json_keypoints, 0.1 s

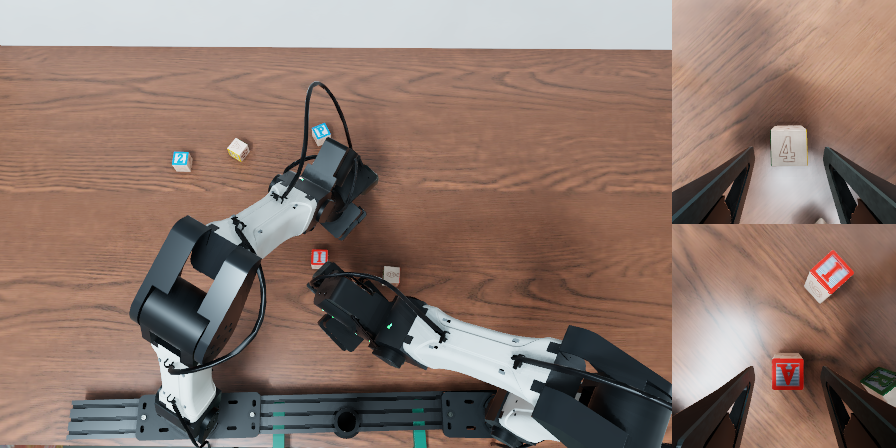R 176 15 46, 30 31 -90, 72 -69 0, 63. L 366 13 37, 27 -28 -92, -71 -70 1, 63. Camera 27 24 892, 34 0 -94, 0 -100 0
{"right": {"points": [140.0, -22.8, 154.7, 145.9, 43.4, 46.4, 206.1, -14.3, 46.5]}, "left": {"points": [332.8, 46.8, 147.6, 336.1, -16.4, 37.6, 395.0, 41.7, 37.1]}}

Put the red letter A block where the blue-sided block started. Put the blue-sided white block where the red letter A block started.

{"right": {"points": [142.5, -19.8, 134.4, 146.6, 44.5, 24.8, 207.3, -14.2, 25.1]}, "left": {"points": [338.0, 41.2, 132.1, 340.9, -22.9, 22.2, 401.3, 35.7, 21.9]}}
